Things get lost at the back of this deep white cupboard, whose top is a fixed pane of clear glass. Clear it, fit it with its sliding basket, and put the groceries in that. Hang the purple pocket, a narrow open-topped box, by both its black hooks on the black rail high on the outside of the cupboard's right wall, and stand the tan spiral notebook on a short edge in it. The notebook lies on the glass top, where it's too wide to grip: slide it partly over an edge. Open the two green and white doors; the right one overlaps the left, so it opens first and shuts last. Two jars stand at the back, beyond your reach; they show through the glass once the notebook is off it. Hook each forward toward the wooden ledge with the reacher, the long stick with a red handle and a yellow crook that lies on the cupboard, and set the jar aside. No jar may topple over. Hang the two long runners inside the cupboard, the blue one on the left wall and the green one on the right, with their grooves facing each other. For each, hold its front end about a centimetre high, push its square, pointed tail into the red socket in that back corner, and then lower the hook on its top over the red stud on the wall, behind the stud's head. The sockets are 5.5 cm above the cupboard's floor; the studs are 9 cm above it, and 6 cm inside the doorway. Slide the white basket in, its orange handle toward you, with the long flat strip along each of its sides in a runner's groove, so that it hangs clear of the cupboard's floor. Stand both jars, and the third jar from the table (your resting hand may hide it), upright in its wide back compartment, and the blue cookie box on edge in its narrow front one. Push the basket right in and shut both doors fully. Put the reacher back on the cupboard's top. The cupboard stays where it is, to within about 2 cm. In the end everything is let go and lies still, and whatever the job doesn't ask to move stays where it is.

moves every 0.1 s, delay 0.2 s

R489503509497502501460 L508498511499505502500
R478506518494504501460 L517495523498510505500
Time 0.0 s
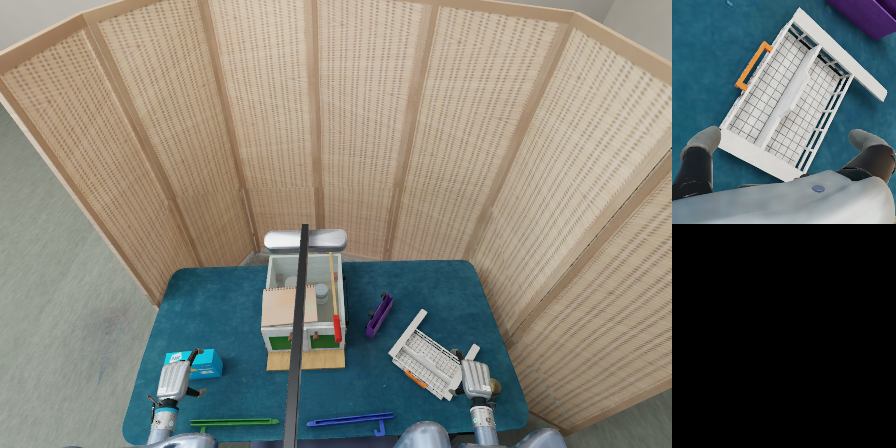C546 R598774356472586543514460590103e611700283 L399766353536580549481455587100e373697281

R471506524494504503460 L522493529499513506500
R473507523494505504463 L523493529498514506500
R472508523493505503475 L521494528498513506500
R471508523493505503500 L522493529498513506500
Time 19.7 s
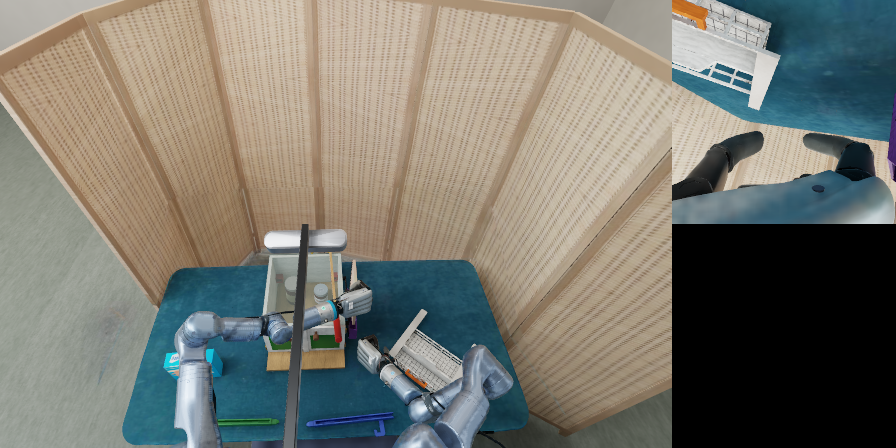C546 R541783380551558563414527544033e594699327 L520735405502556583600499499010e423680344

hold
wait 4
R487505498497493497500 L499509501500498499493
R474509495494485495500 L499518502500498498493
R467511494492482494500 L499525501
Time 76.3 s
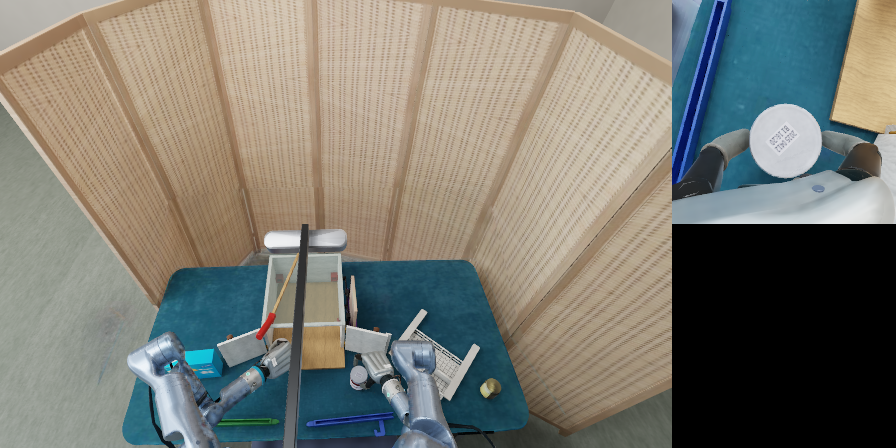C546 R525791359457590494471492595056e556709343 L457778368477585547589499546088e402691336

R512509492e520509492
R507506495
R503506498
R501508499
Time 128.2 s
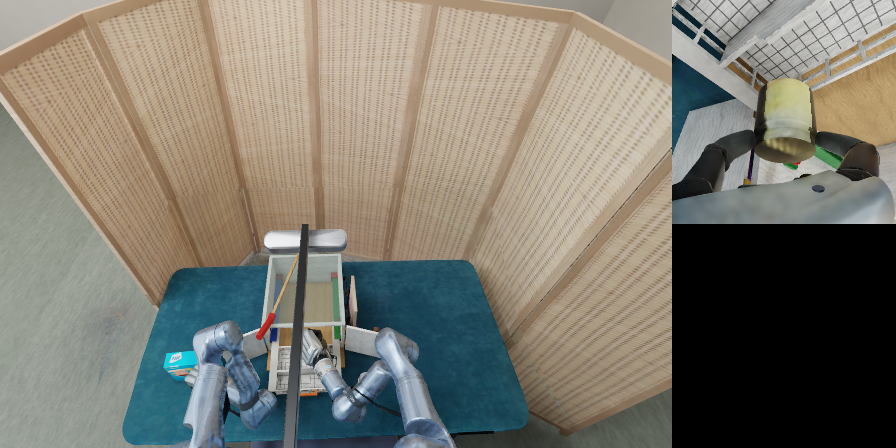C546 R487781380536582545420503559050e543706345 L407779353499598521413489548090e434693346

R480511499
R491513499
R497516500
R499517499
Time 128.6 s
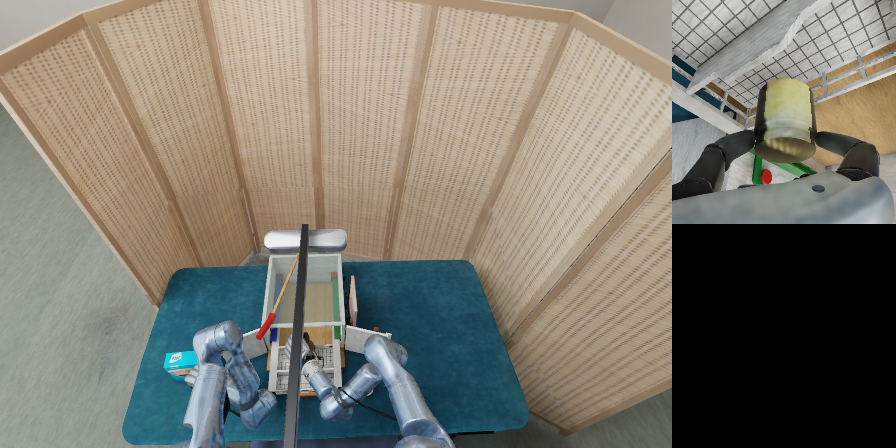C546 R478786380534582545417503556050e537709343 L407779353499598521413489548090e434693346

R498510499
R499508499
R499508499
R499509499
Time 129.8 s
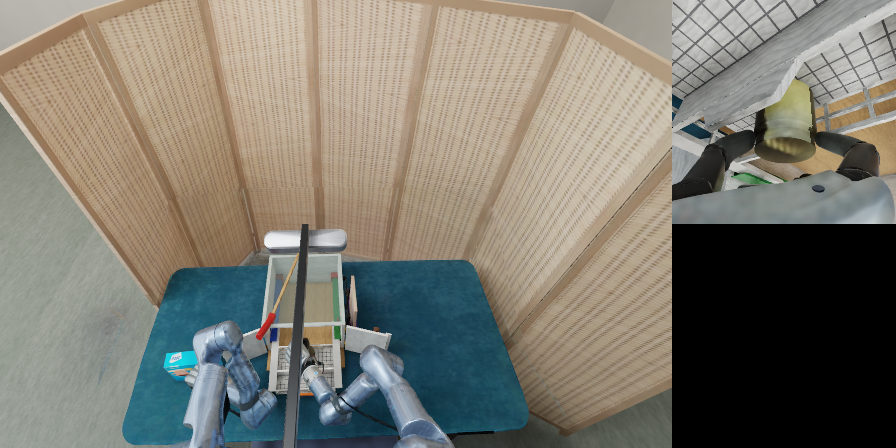C546 R478797380534582545417503556050e535717339 L407779353499598521413489548090e434693346

hold
R499501499500499500523
R499500499500499500523
R499500499500500500519
R500500500500500500506
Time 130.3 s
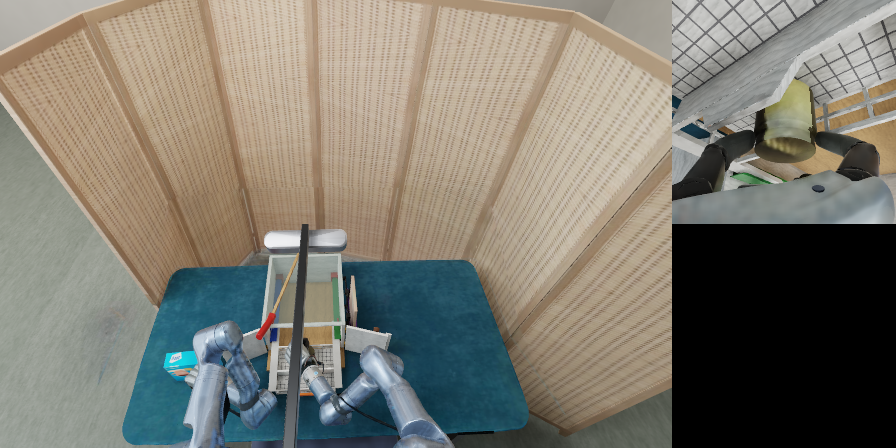C546 R478797380534582546417503556050e535717339 L407779353499598521413489548090e434693346

hold
hold
hold
R496486493500500501518
R492472485500500502518
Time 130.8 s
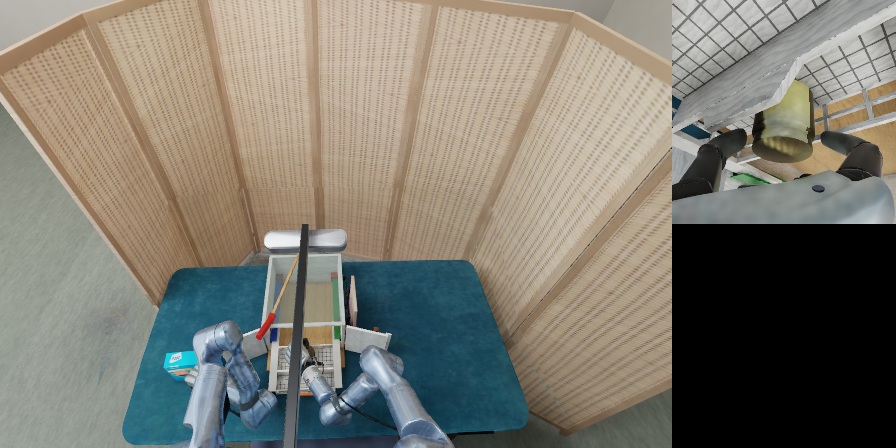C546 R477797380534582546417503555061e536716339 L407779353499598521413489548090e434693346

R504471485498498506511
R522478487496497509500
R523488495497499505500
R522495493497499504500
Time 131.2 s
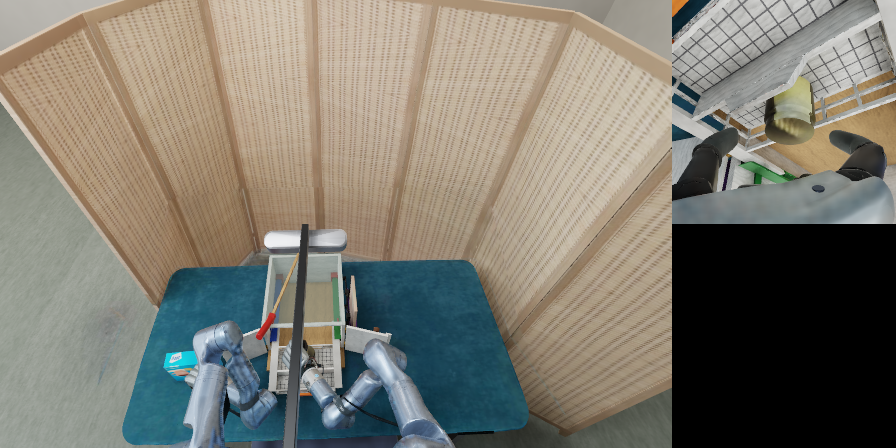C546 R478788374527585544415500553075e539712342 L407779353499598521413489548090e434693346

R527497488496499505500
R536499487496500503500
R535499488496500503500
R535500487496500503500
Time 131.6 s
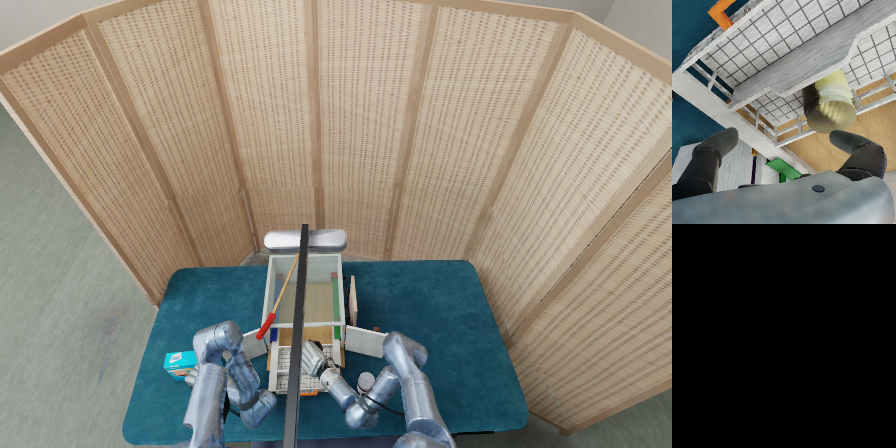C546 R489786370521590539415497552075e551708344 L407779353499598521413489548090e434693346

R535500486496500502500
R535499486496500501500
R535499486496500501500
R534499486496500501500
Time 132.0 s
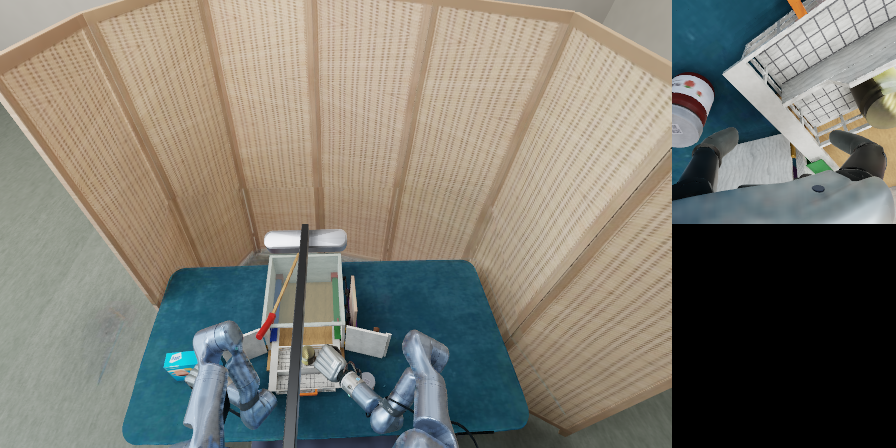C546 R502786365517593534415497552076e564705343 L407779353499598521413489548090e434693346

R534500485496500501500
R520500491
R517502491498500500500
R518501490497500502500
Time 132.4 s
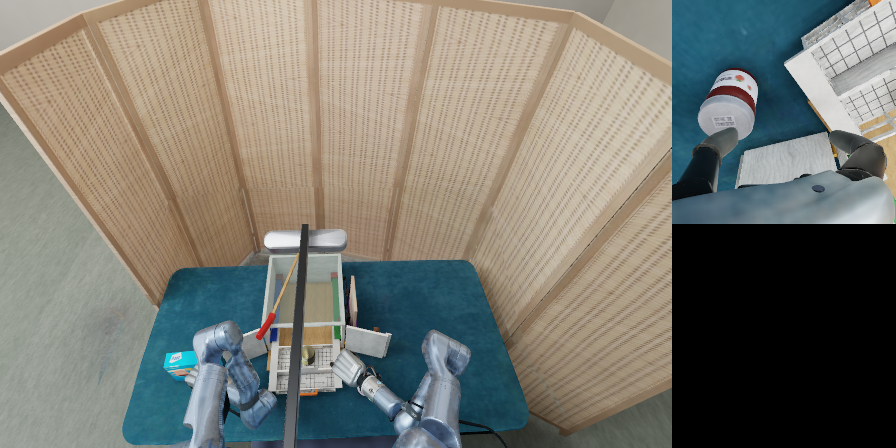C546 R515785360515595529415498553076e574701341 L407779353499598521413489548090e434693346

R522503490497500501500
R513501495
R509504496499500500500
R508506497498500501500
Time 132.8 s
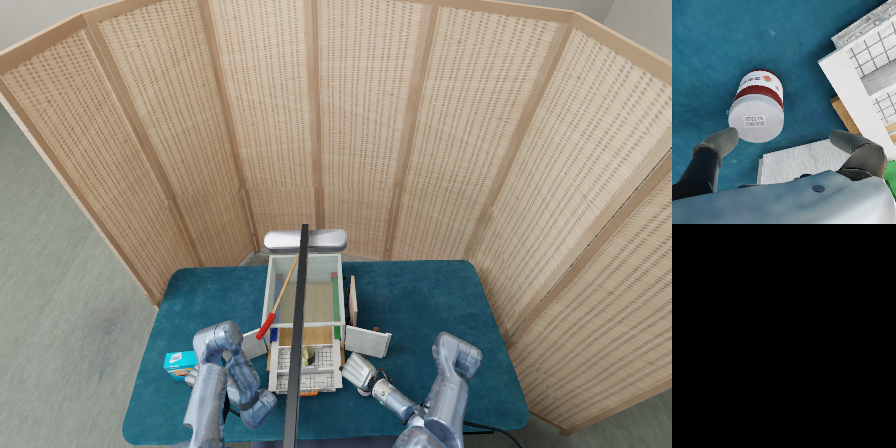C546 R522786357514596525415499553076e579699338 L407779353499598521413489548090e434693346

R510507497
R508505498499500501500
R506505497
R506504498
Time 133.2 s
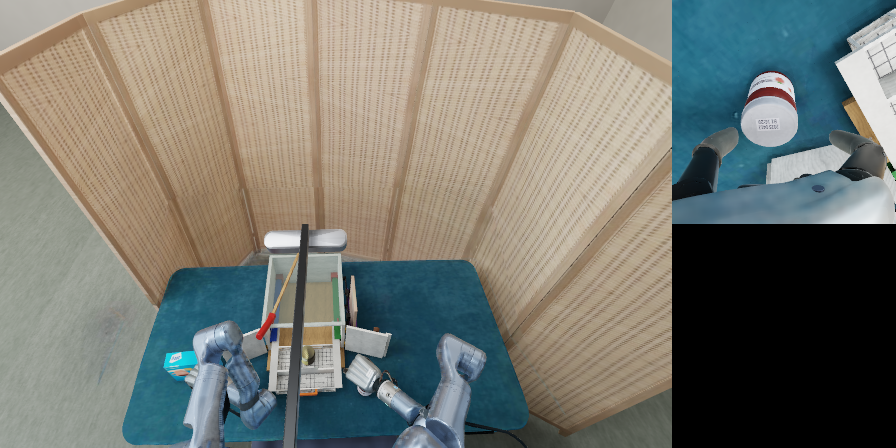C546 R526788356513596523415499553076e581699337 L407779353499598521413489548090e434693346

R505504498499500501500
R505504498
R505503498
R502502499
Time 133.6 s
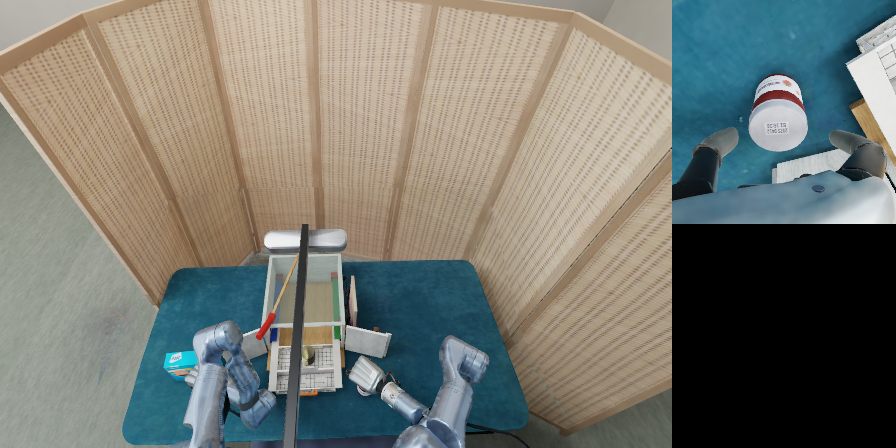C546 R528790355511597522415498553076e583700336 L407779353499598521413489548090e434693346

hold
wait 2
R501509502
R503517504500501501500
R503519504
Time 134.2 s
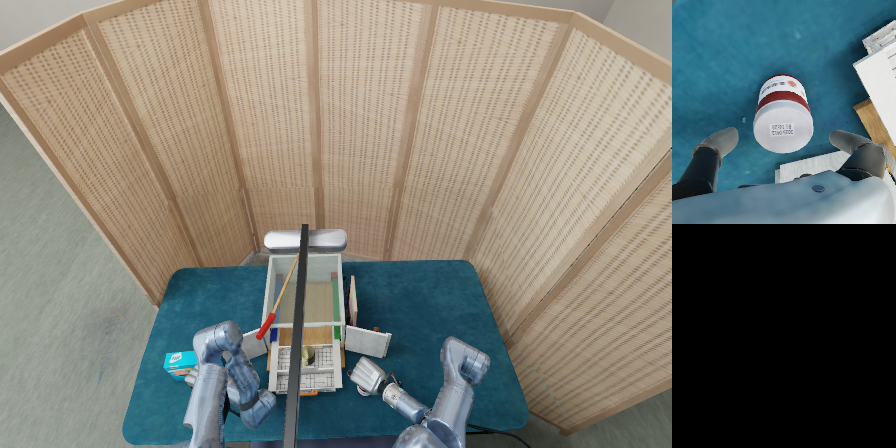C546 R529791355511597522415498553076e583701335 L407779353499598521413489548090e434693346

R501517503
R500510502
R499504500500500500460
R499500500500500500460
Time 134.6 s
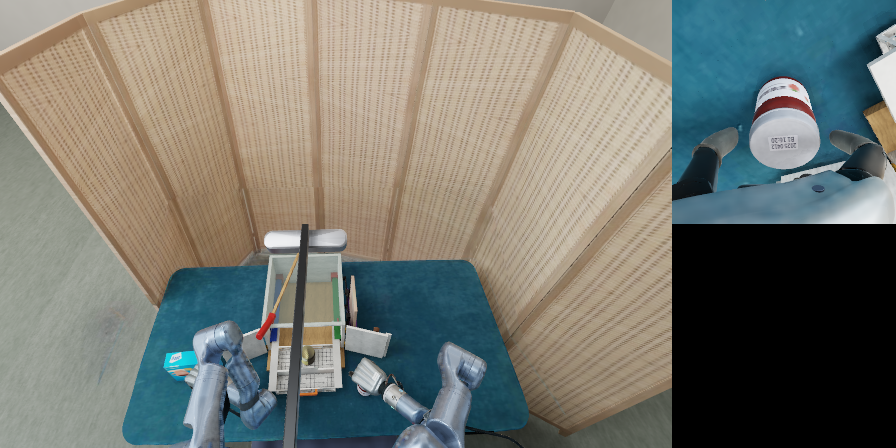C546 R530798356511597522416498554076e583705334 L407779353499598521413489548090e434693346

R499500500500500500460
R499500500500500500460
R499500500500500500460
R499500500500500500460
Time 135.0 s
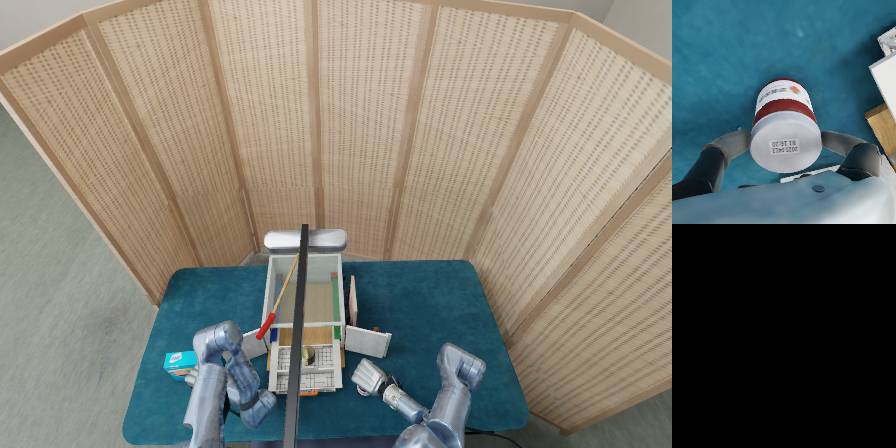C546 R530799356511597522416498554055e583706334 L407779353499598521413489548090e434693346

R500494500
R500487500
R500482502
R500482502
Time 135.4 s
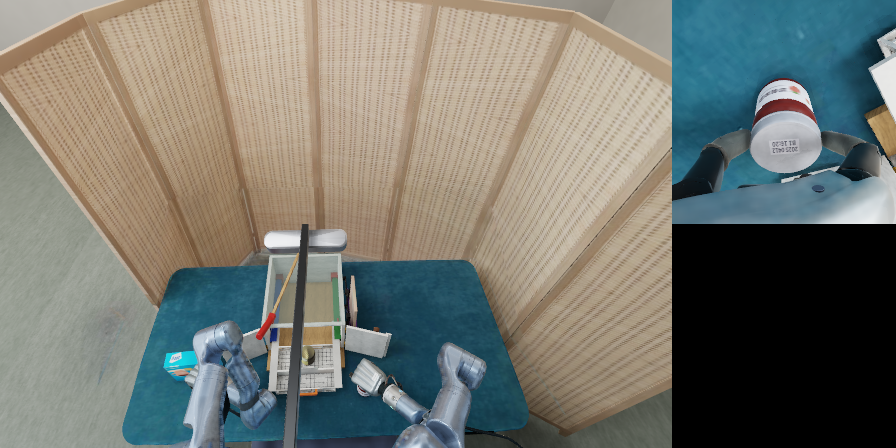C546 R530797356511597521416498554055e583705334 L407779353499598521413489548090e434693346

R500489503
R500495503
R500497502
R500497502
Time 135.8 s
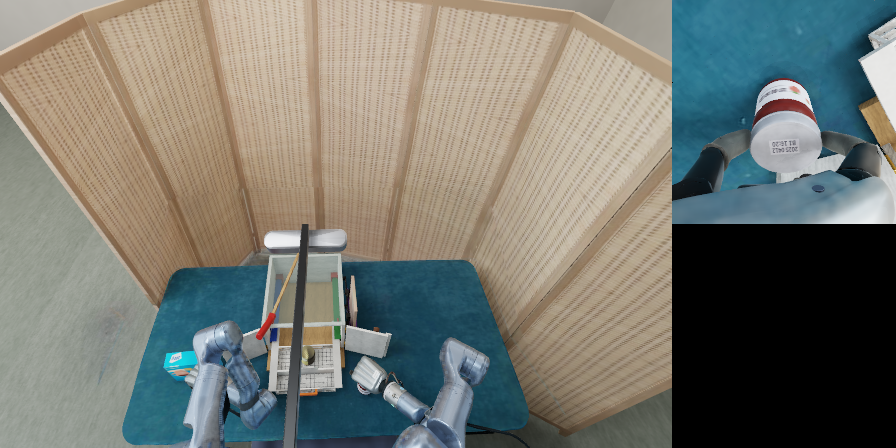C546 R530793356511597521416498554055e583701335 L407779353499598521413489548091e434693346

R500498502
R500498502
R500498502
R500498502
R500498502
R500498502
R500498501
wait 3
R493487507 L507503497
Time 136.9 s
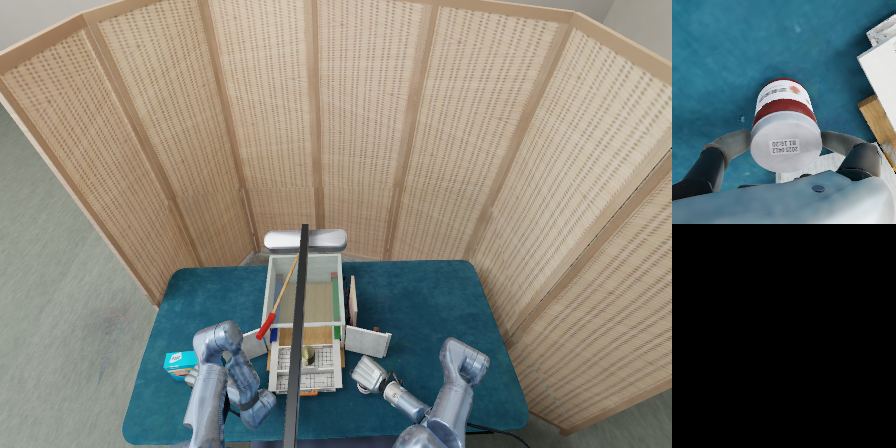C546 R530792356511597521416498554055e583700336 L407779353499598521413489548091e435693346

R487476513 L515505495
R483471517501499500490 L519505495
R483474516 L520505496
R482473517500498500490 L521506495
R484477514 L518505497
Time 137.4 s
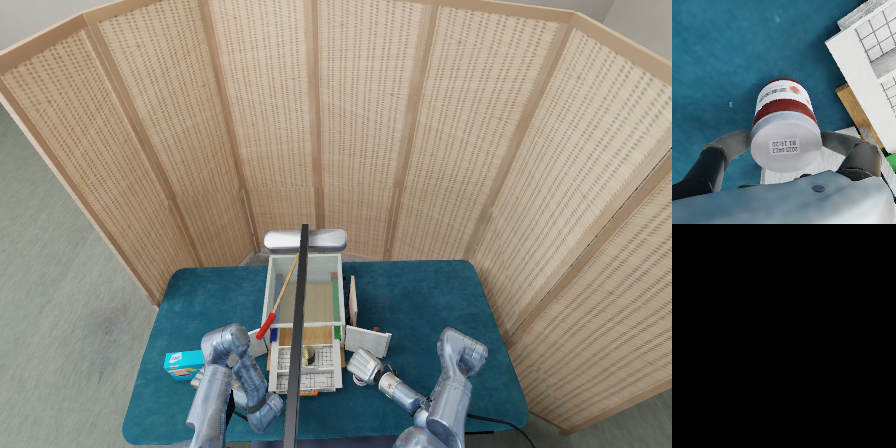C546 R526785360511597522416498554055e581693338 L411780351499598521413489548091e438696346

R480484514 L514509499e518505497
R475490513500499500490 L512514500e518508496
R469492514 L508518503
R468497513500498500490 L502518504
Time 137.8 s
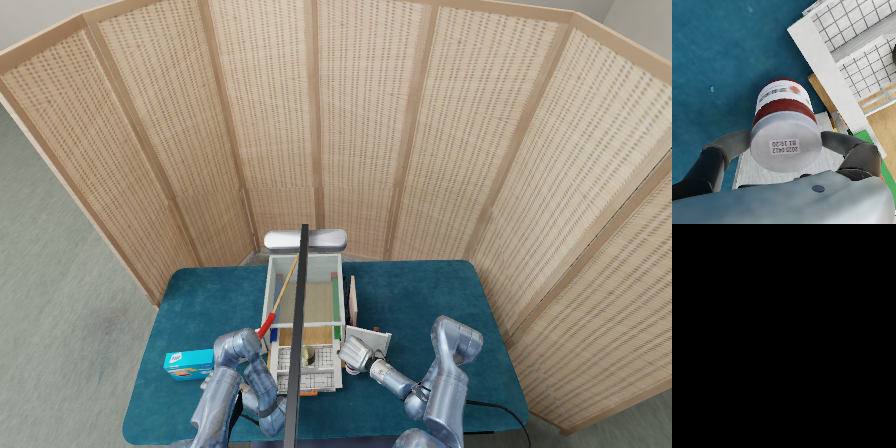C546 R519776366511597522415498552055e575683341 L418783349499598521413489548091e445699345

R467500513 L499511503500500500460
R468501513501498500490 L499504501500500500460
R467504512 L499500500500500500460
R468507511 L500500500500500500460
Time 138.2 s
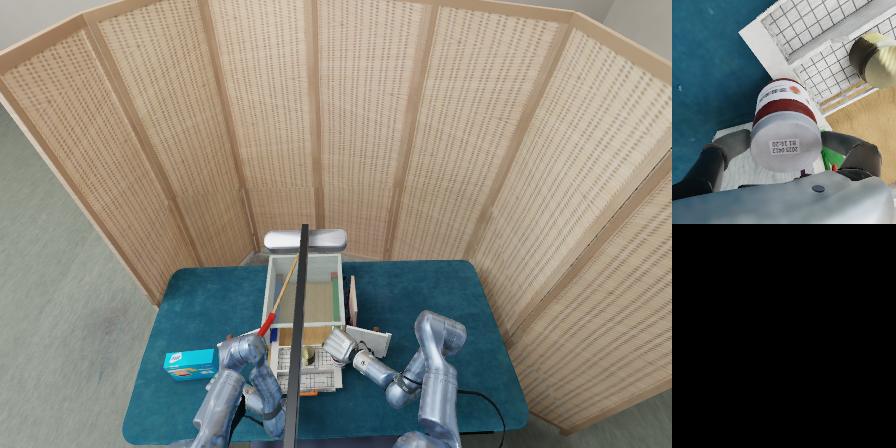C546 R505774373511597524414497551055e565681345 L420789350499598521413489548069e447703344

R475516509 L500500500500500500460
R481523506 L500500500500500500460
R491527502
R495524499
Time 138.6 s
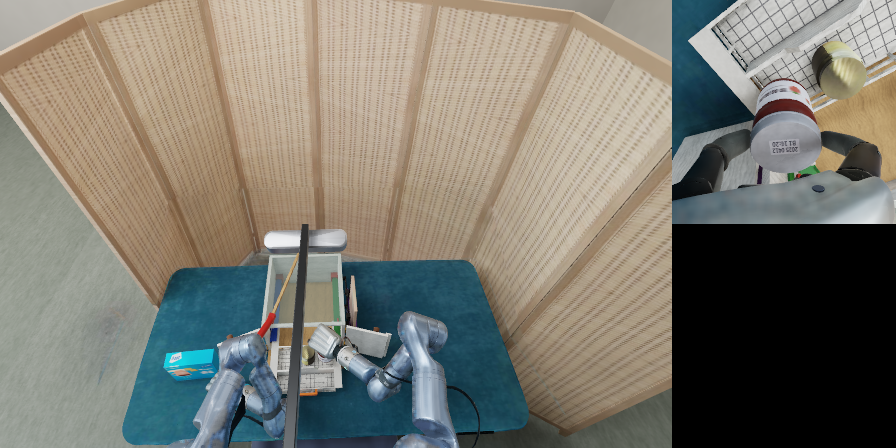C546 R494779377511596525413497550055e557686347 L420789350499598521413489548065e447703344

R500516499
R500513499 L500496500
R500513500 L500493500
R500514498 L499491501
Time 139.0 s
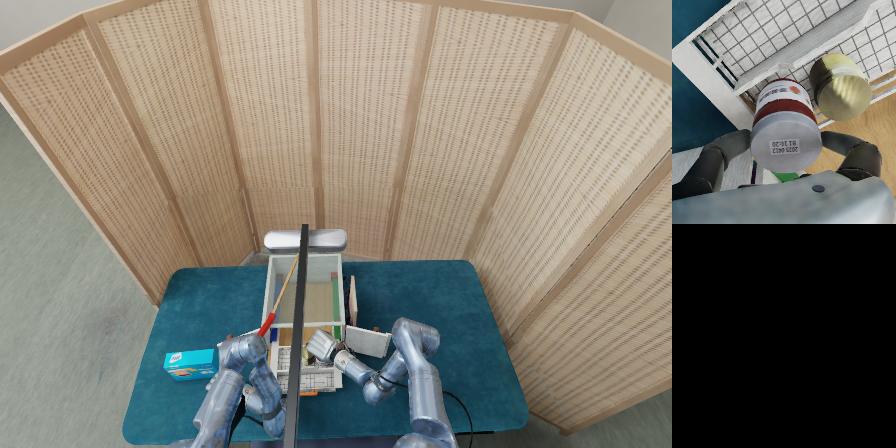C546 R493786377511596524413497550055e554694347 L420789350499598521413489548065e447703344

R500512498 L499492502
R499508499 L499494502
R500504499 L499493502
L499491502
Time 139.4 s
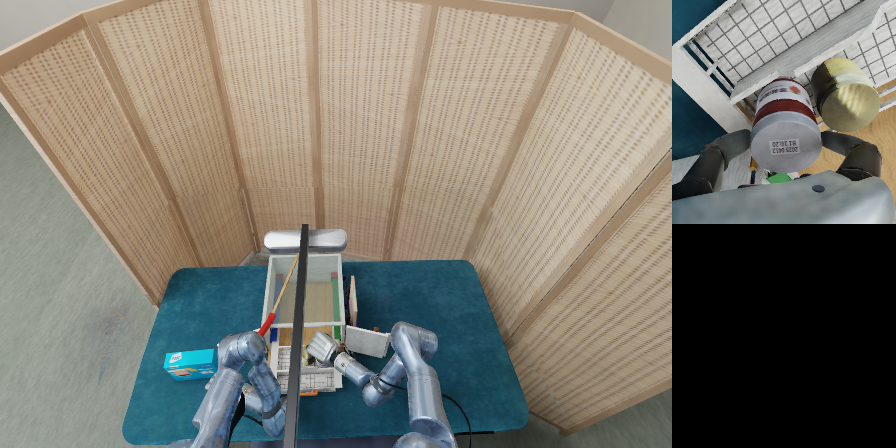C546 R493791377511596524413497550055e554697346 L420787350500598520413490548065e447701344

L499490502
L499490502
L499492502
L499495502
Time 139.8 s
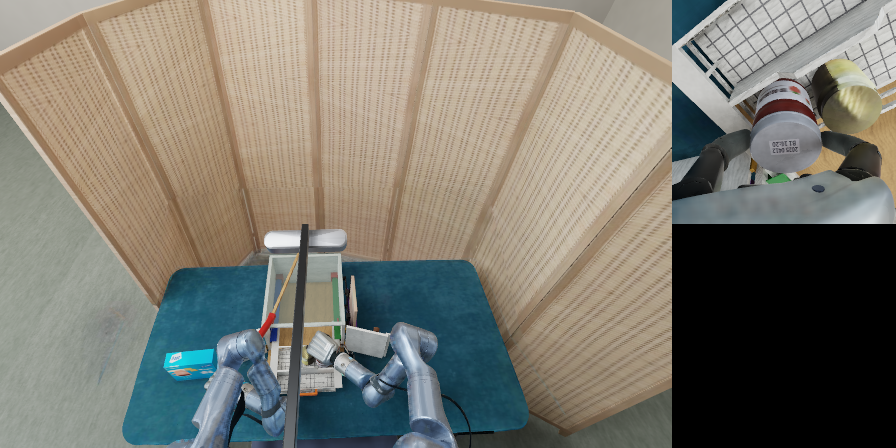C546 R493791377511596524413497550055e554698346 L420785350500598520413490548065e447699345

L499497501e505496500
L499497502e505496500
L499498502
L499498502
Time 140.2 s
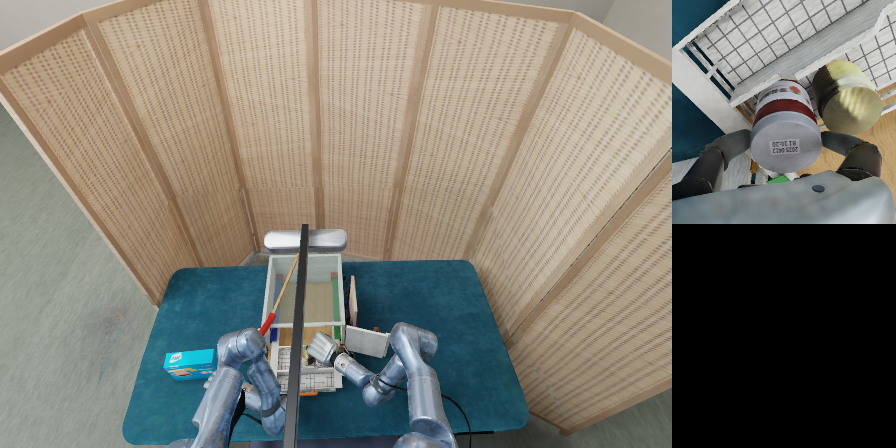C546 R493791377511596524413497550055e554698346 L420784350500598521413490548065e447698345

L499498502
L499498502
L499498502
L499498502
L499498501
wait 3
R500500500500499500521 L509489495500498500490
R500500500500499500521 L519479489500496500490
R500500501500500500518 L521482492
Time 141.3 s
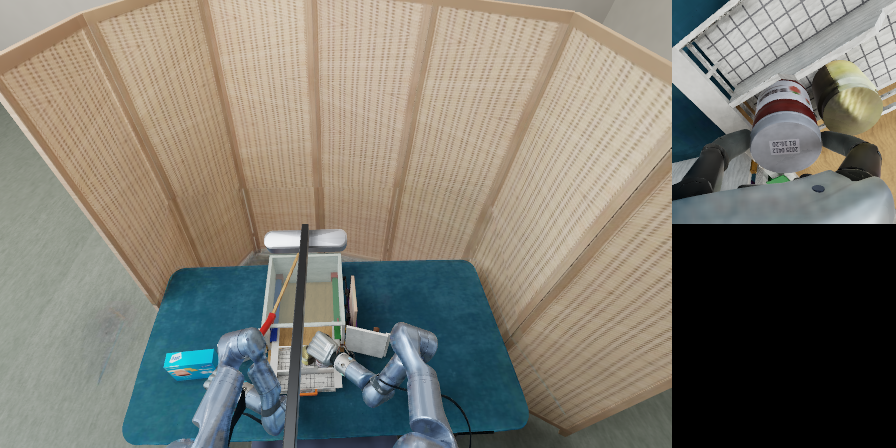C546 R493792377510597524413497549055e554698346 L420782350499598521413489547066e448697345

R501500501500501500506 L521482492500498499490
L522477489500496499490e521478495
L522480493e521477494
R499486495500500500532 L527476496
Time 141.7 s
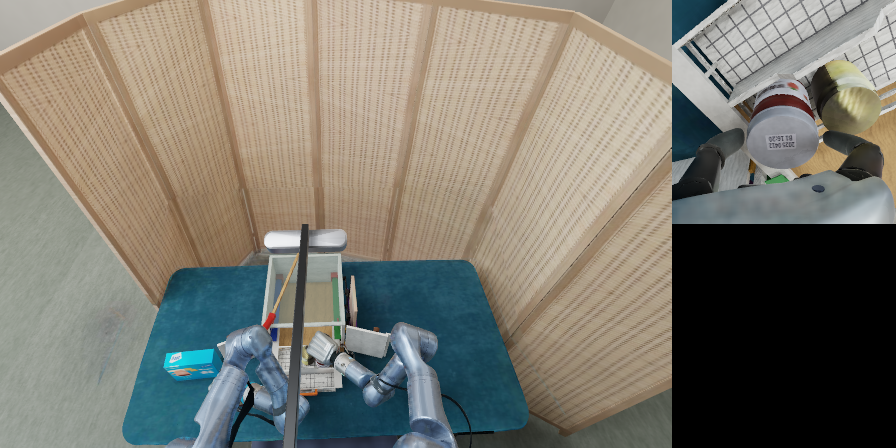C546 R493791377510596524413497549065e554698346 L426775346497598520411489544066e452693344

R498471491500500500532 L531467493
R509465493500500502517 L533464506500504499490
R523468495500500502505 L530468516500508499490e512459487
R532477498 L524475522501510499490e510462487
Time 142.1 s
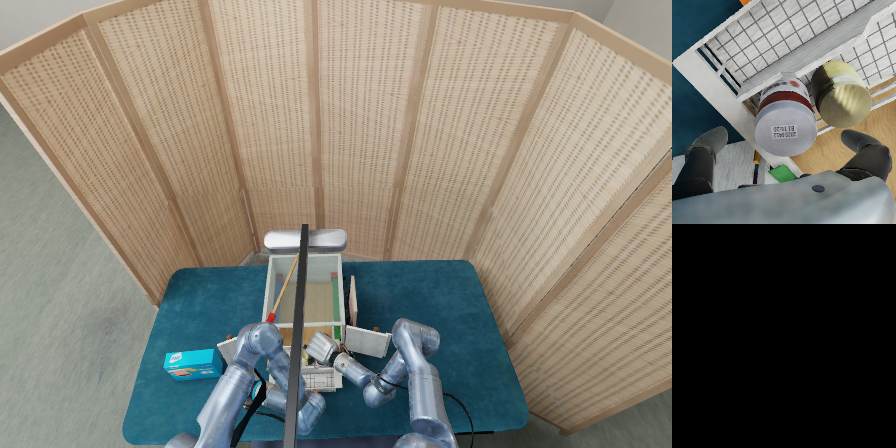C546 R493784375509597524413496549093e556692346 L438762343498598520410489542066e460681341

R532482501 L521482525502511498490
R533484502 L519487525501510499490
R533484502 L519490525501510500490
R532484502 L522492526502508499490e504486492
